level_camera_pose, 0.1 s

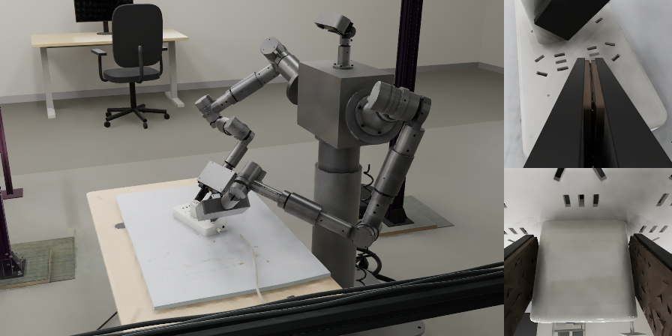R -178 796 1784, -56 70 -44, 61 0 -79, 47. L -128 800 1723, -31 61 73, 92 0 39, 0. Camera 851, 0 34 94, 100 0 0
R455699696444570456561500421047 L468700681469561573592500539000

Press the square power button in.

R455699696444570456561500421002 L469701679469562572592500539000
